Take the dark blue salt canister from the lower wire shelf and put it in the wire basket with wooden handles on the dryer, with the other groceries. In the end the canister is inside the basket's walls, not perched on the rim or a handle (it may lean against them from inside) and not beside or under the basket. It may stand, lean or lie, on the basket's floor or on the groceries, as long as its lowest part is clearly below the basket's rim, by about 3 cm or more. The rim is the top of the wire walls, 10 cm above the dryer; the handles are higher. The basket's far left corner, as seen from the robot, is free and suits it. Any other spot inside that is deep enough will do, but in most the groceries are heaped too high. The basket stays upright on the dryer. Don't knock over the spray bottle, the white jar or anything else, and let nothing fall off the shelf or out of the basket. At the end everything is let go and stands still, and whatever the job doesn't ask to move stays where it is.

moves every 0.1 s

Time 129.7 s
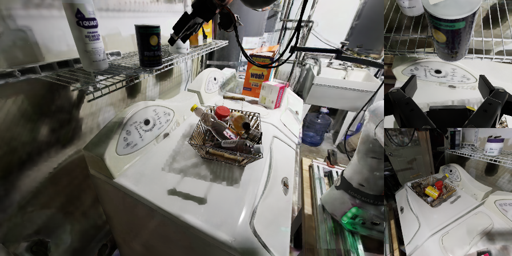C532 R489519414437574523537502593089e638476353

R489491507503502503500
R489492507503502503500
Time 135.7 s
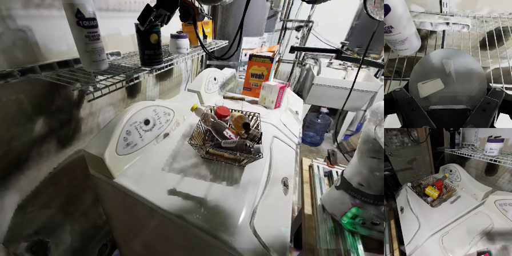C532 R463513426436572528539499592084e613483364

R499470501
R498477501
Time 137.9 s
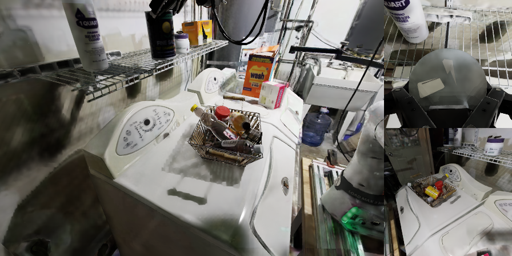C532 R476506417440575526538498593084e624478358

R550520471499498494490
R542517477499498495490
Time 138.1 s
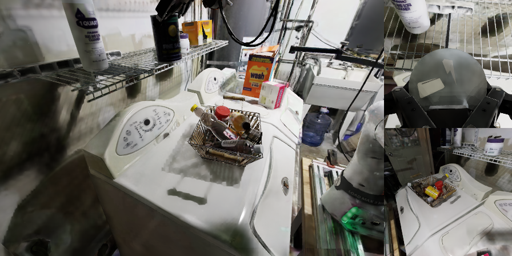C532 R480509414441577525537498593084e629477356

R543519476499498495490
R544523475499498494490
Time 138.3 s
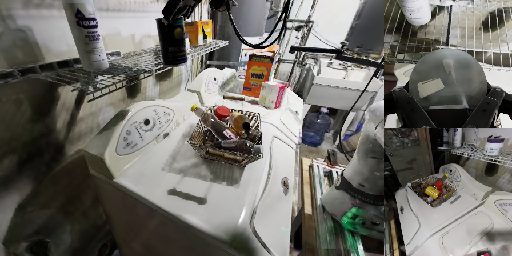C532 R485511411443578524537498593084e633476354

R546527472499497493490
R538522476499498495490
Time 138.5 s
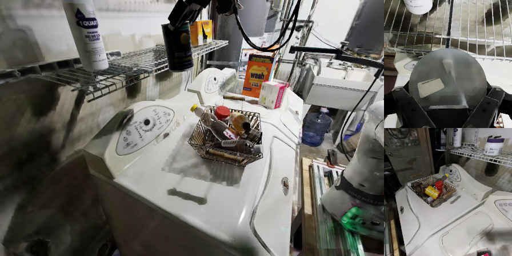C532 R488513409444580524536498593084e636476353

R538525477499497495490
R538528477499497495490
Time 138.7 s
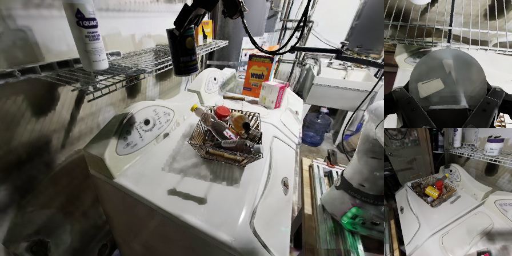C532 R493517406446581522535498593084e640476351

R540534475499497494490
R533527479500497495490
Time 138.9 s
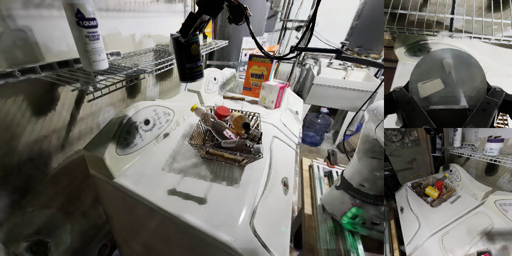C532 R496520404448583522535498594084e642475350

R532529479500497495490
R531533480500497495490
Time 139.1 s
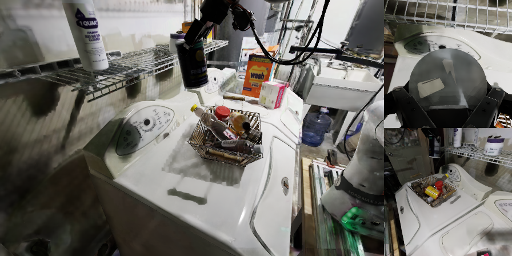C532 R500525401450584520534497594084e645475349

R532538479500497495490
R526530483500498496490
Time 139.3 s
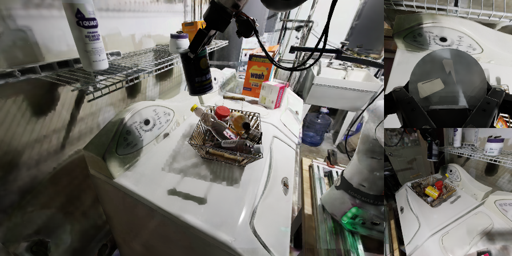C532 R504531399453586519533497594084e647476348

R523532484501497497490
R521535485501497497490
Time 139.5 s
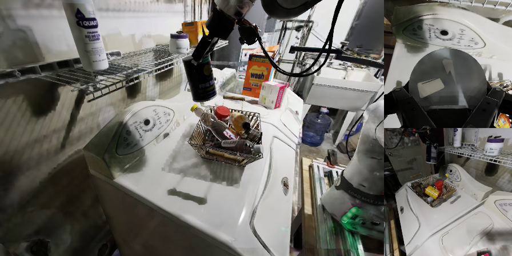C532 R506535397455587519533497594084e649476348

R522542485500497496490
R518533488501498497490
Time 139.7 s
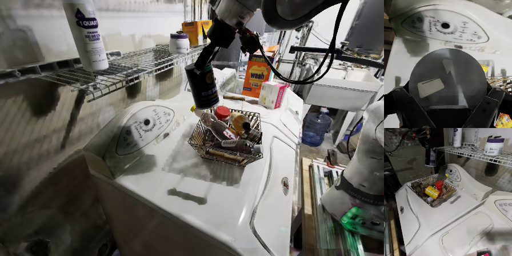C532 R508540396456588518532497595084e649476347

R515534490501498498490
R514536491501498498490
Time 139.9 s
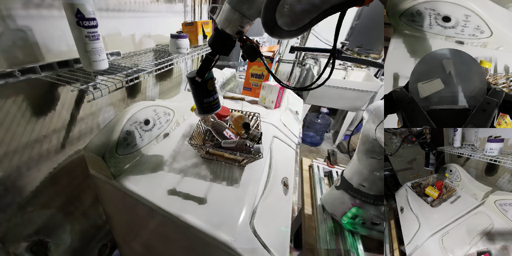C532 R509545394458589517532497595084e649476347

R514543492501498498490
R511534493
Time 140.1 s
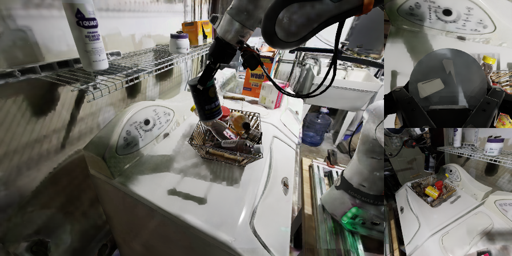C532 R511552393459590517531497595084e649476347

R508537495
R505539496
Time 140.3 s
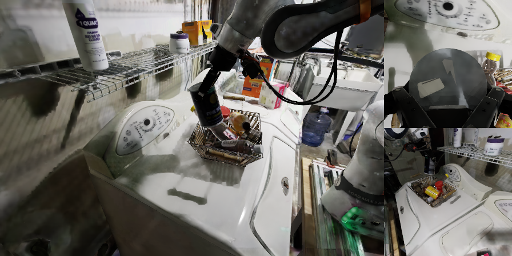C532 R512557393460590516531497595084e648476347

R504540497
R503541497
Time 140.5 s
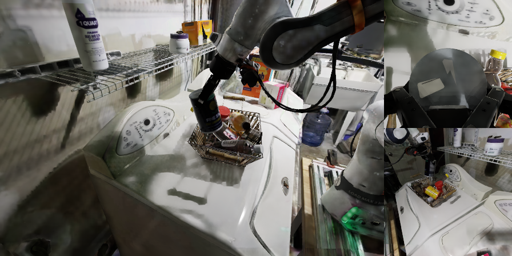C532 R512563393460590516531497595084e647475348

R503538498
R503533499
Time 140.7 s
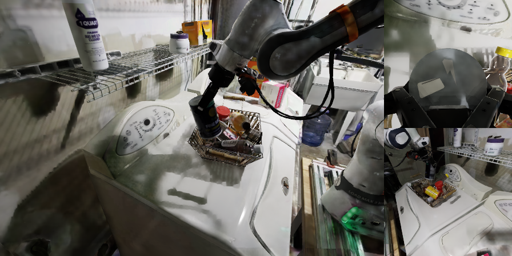C532 R512569392460590516530497595084e645475349

R503527500
R504522500
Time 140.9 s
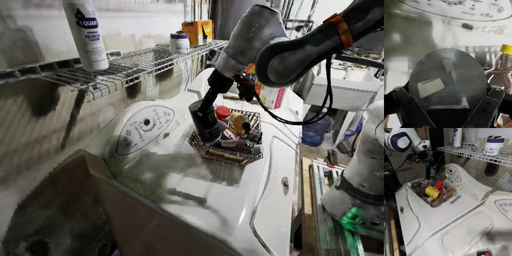C532 R512573392460590515530497595084e643475350

R504518500
R504514501
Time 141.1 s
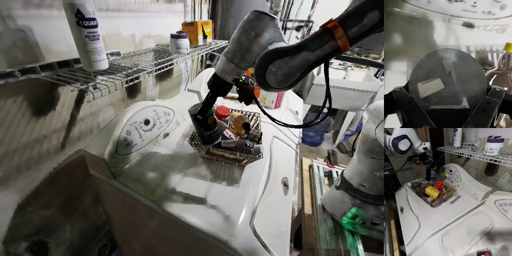C532 R512575392459590515530498595084e642475350

R504513501
R504512501
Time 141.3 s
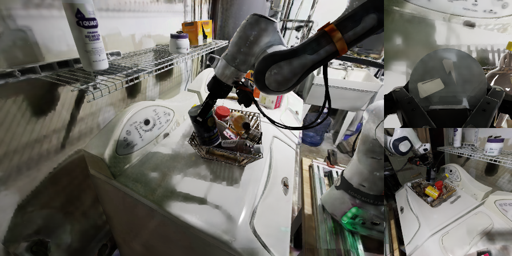C532 R512577392459590515530498595084e641475350

R505512501
R505509501
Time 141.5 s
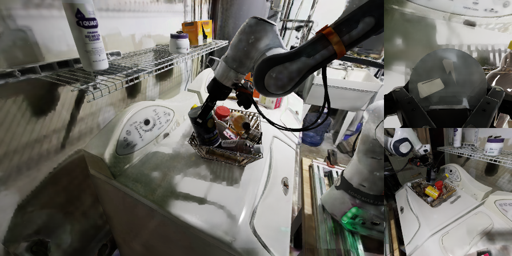C532 R512578392459590515530497595084e640476351

R505508501
R504507501
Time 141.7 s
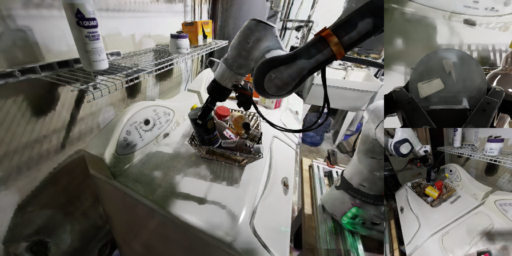C532 R512579392459590515530497595084e639476351

R504505501
R505504501
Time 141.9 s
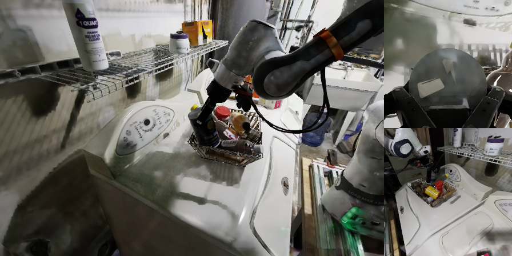C532 R512580392459590515530497595084e639476351

R505503501
R505502501
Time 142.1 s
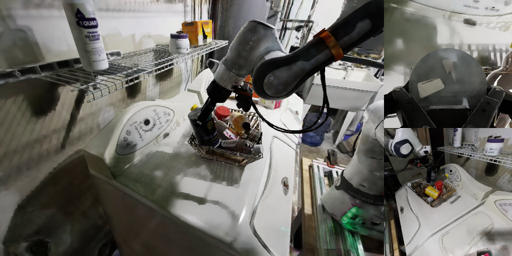C532 R512580392459590515530497595084e639476351

R505502500
R505502500
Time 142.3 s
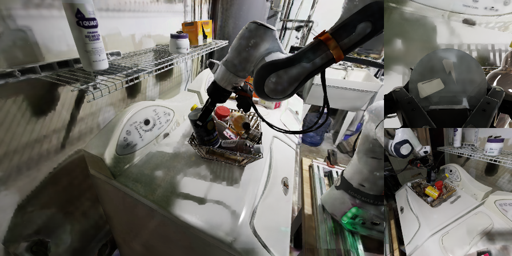C532 R512580392459590516530496595084e639476351

R504501500
R503499500
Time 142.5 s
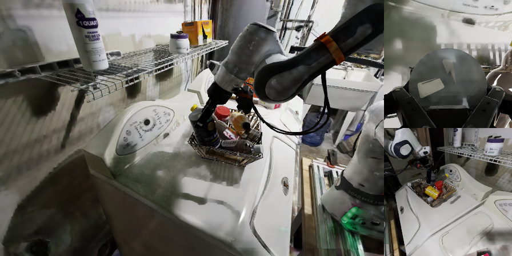C532 R512581392459590517530496595084e639476350

R503498500
R503498500
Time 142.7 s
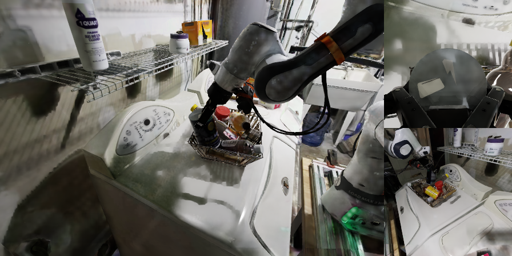C532 R512581392459590517530495595084e639476350

R502498500
R502499500
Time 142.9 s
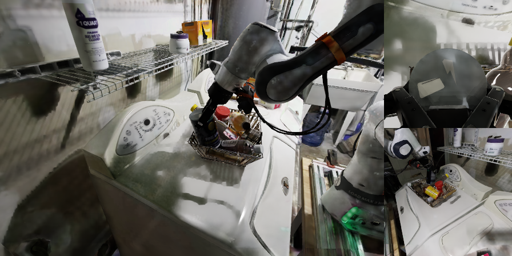C532 R513581392459590517530495595084e639476350

hold
hold
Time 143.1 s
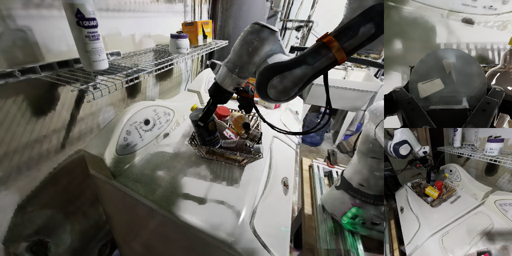C532 R513581392459590517530495595084e640476350

hold
hold
hold
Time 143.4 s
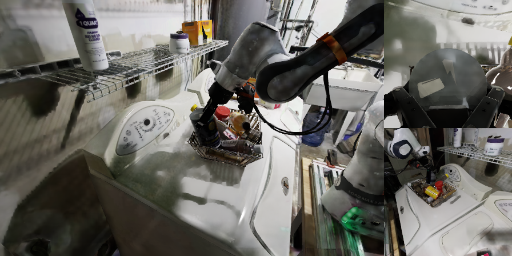C532 R513580392459590517530495595084e640476350

R500500500500500500514
R500499500500500500505
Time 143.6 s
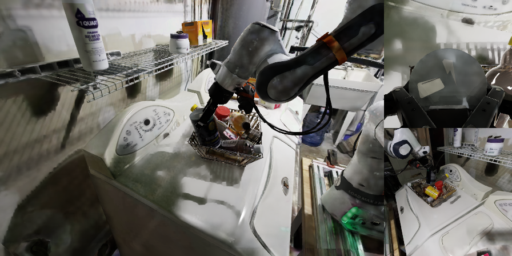C532 R513580392459590517530495595086e640476350

R502495499500500500505
R504491498
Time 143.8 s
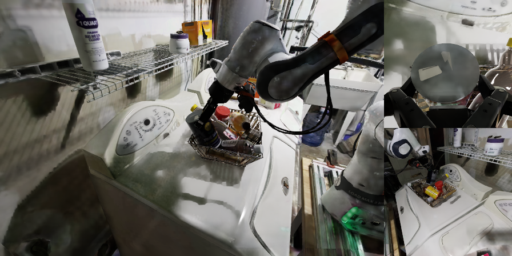C532 R513579392458589518530495595089e641475350

R509484496
R515479494
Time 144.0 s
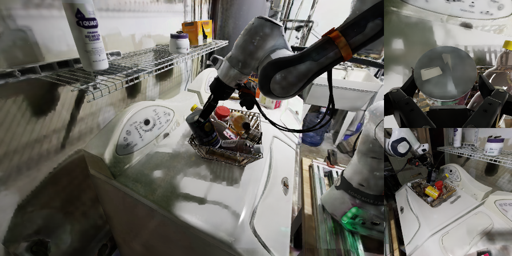C532 R513577392458589518530495595089e642475349

R521469491
R525462488498499497500
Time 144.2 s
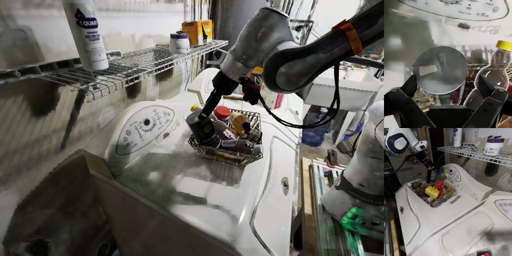C532 R515572392458589519531494595089e646475347

R525462487498499498500
R522466486497499498500
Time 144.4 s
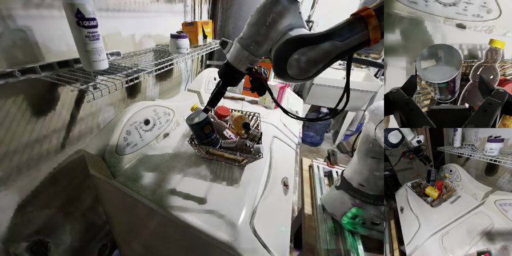C532 R518565391458589520531493595089e653476344

R515481488497498498500
R509494490496498498500
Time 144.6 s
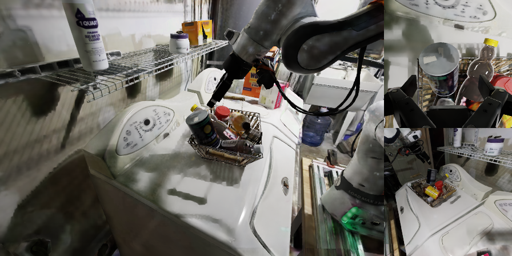C532 R521558390458588521531492595089e658477342

R503505492496498498500
R501510493495498498500
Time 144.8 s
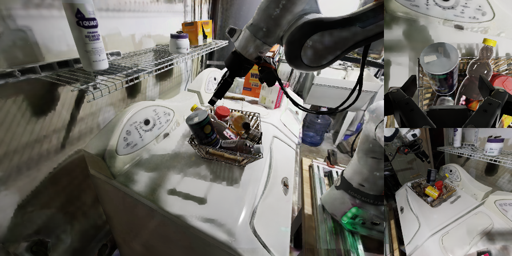C532 R522557390458588522532492595089e660477341

R500512494495498497500
R500511494495498497500
